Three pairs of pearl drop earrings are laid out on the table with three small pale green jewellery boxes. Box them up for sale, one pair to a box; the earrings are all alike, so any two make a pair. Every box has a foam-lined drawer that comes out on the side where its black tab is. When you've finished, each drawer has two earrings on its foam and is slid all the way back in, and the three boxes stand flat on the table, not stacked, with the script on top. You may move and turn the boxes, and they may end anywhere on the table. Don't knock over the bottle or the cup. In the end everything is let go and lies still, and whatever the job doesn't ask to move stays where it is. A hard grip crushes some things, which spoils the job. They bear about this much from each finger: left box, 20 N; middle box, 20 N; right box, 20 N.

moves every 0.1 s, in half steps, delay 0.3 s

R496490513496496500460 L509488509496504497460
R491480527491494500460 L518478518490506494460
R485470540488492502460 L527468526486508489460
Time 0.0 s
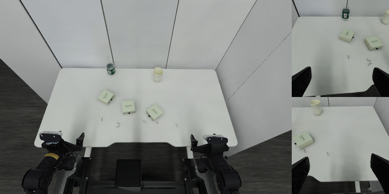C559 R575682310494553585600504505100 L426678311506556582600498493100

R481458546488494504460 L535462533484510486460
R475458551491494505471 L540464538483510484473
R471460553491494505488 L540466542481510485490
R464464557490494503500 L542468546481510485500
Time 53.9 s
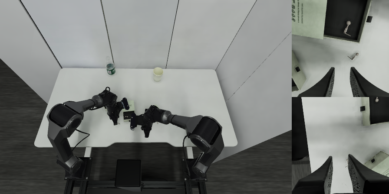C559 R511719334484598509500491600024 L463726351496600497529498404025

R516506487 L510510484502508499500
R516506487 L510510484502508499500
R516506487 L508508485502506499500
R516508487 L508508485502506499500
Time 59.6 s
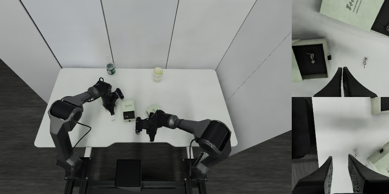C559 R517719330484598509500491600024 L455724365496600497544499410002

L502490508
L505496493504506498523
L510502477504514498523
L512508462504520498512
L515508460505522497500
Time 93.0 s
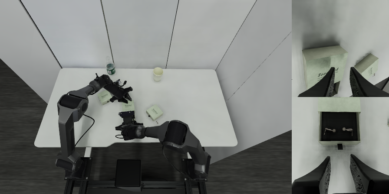C559 R485730341492585552599499516031 L484722380556582493581447525025

R497508524 L494528489
R495504539 L494528489
R493502551 L494528489
R493502560 L493528490
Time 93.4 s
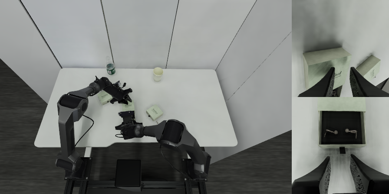C559 R484733343492585552599500515031 L484723380558581495579444524025

R494502562 L493528490
R493502560 L493528490
R493502560 L494528489
R494502553 L494528489
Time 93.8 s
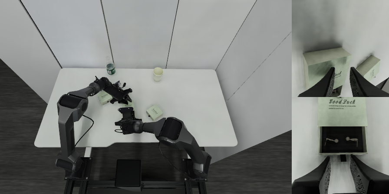C559 R483733350492584553599500515031 L484723380559581495579444524025

R497504547 L493528490
R500504530 L493528490
R502504517 L494528489
R505502513 L494528488498502505500
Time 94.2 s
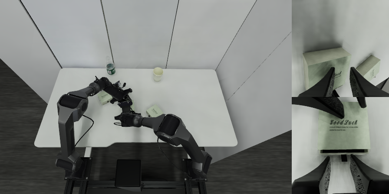C559 R481733358492584553599500516031 L484723380559581495579444524025

R505502513 L494526488
R507498501 L496516493496502505500
R509496486 L498506501496502505500
R510486477 L499488503496502505500
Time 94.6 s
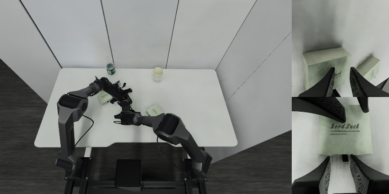C559 R481733360492585552599500516031 L484723380559581496579444524025

R510476468 L502470508497504504500
R506458468 L501462506
R503448471 L500452504
R504460478 L501460502
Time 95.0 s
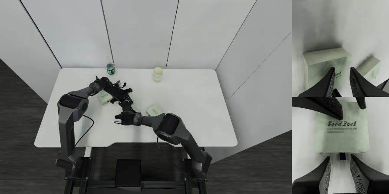C559 R482733359493585552599499515031 L484723380557582495580445525025

R505478484 L503464501
R504492487 L504468503
R503496489 L502470504
R503496489 L502470504
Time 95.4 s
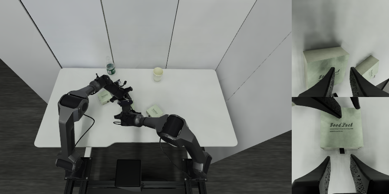C559 R482726356492584553599500515031 L484722380556582493581447526025

R503496489 L502470504
R502496490 L502474504
R501498493 L501484502
L501494502
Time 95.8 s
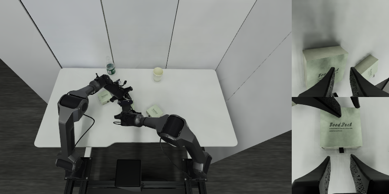C559 R482726356492585553599500514031 L484720381556582493581447525025

hold
hold
hold
hold
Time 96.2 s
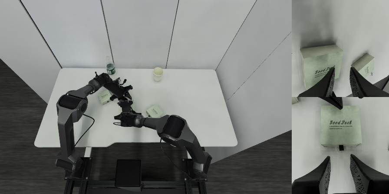C559 R482726355493585552599500515031 L484717381557582494581446524025

R517496507494514505494
R533492512488526511494
R547490516482534514500
R556490521481540515500
R558494521479540516500
R558496520479540516500
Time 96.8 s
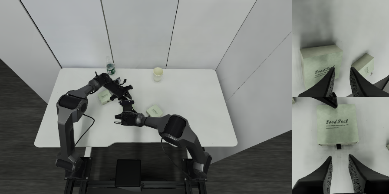C559 R485724355494587549600504506025 L484717381557582494581446524025

R556496521479540516500
R555496519479538516500
R555498519480538517500
R555500519480538517500
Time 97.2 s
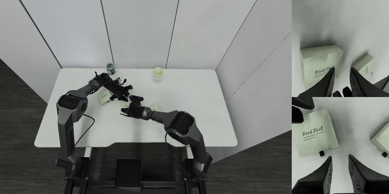C559 R494723358496592540598512482025 L484717381557582494581446524025

R556502521479538516500
R554502521479538516500
R555502519479538516500 L510504488509510504500
R555502519480538517500 L518508479520520508500
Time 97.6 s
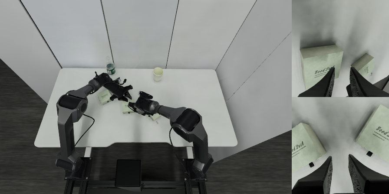C559 R502722361495595530590517460025 L484717381557582494581446524025

R554502517480538517500 L527510470528528510500
R555502519480538517500 L527508470535530511500
R553502520479538516500 L526506473537530510500
R555502519477538516500 L526504475538530512500
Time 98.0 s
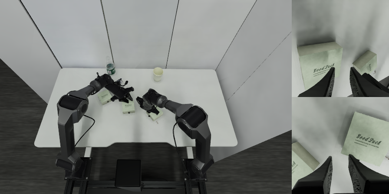C559 R510721365492598520577519439025 L487719377554584493584447513025

R553502520479538516500 L527504475536530513500
R550502522480538517500 L527502475535530511500
R532500517489526513500 L526502473535532511500
R515500512495512507500 L525502474537532510500
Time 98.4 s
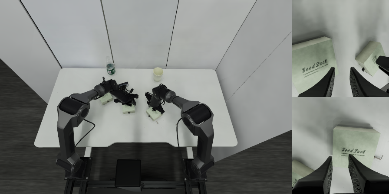C559 R519721367487599510561516422025 L492720372548588500587452489025

R505502509 L525502474537532510500
R501502506 L526502475537530510500
R498502505 L526502475537530510500
R500502504 L526504477537530510500
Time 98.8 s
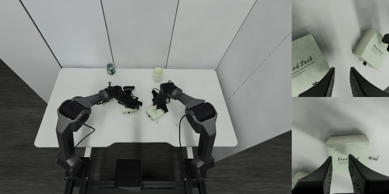C559 R523721369483598506551514415025 L496721367544590506586460468025

R500502504 L526506477537532510500
R500502504 L526508477537532510500
R500502504 L523508479535530511500
R502504504 L520506483531524508500
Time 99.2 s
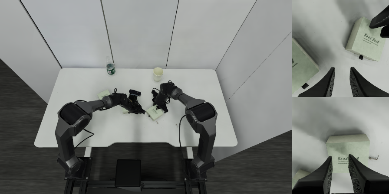C559 R523721369483598506551514415025 L501722361541590514580472447025

R503504501 L517504489526520507500
L509500495517512502500
L508500498514508502500
L507502496514508502500
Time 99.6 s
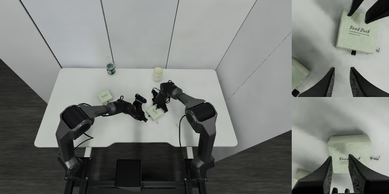C559 R523721370483598507551515415025 L505724357538590523569489429025

L510504493516510501500
L510504493516512501500
L511504492516512501500
L507502496512508501500
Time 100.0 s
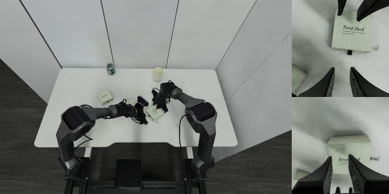C559 R523721370483598507551515415025 L507725356537589526566494425025

L504502500507504501500
hold
hold
hold
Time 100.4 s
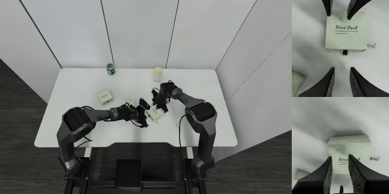C559 R523721370483598507551515415025 L508726354537588529561500421025

hold
L508512503
L513522504
L519532506
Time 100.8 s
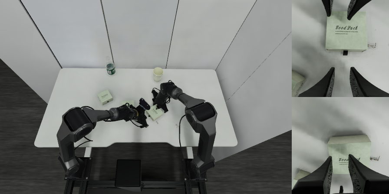C559 R523721370483598507551515415025 L508725354538588530561501421025

L522530507
L521522510
L522514511
L520508512
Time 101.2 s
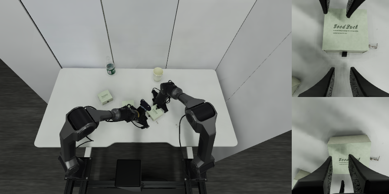C559 R523721370483598507551515415025 L510729354537588530561501421025

L517504511
L515502512
L515502512
L512502510
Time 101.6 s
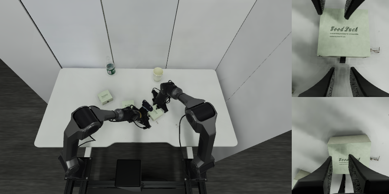C559 R523721370483598507551515415025 L512732356537588530561501421025

L511502508
L510502506
L507502505500500500483
L503502501498500501483
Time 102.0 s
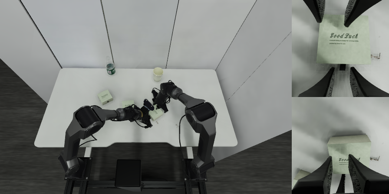C559 R523721370483598507551515415025 L515732357538587531561501421025

L500502500498500501493
hold
hold
hold
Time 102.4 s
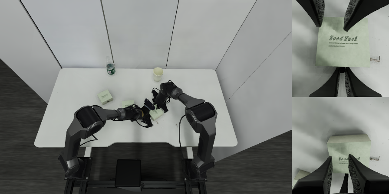C559 R523721370483598507551515415025 L515732358539587531561501421009

hold
hold
hold
hold
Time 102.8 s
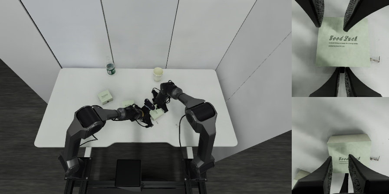C559 R523721370483598507551515415025 L516732358539587531561501421009

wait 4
L496502505500510500500
L492502511500522500500
L491502514500530500500
L490502516500532500500
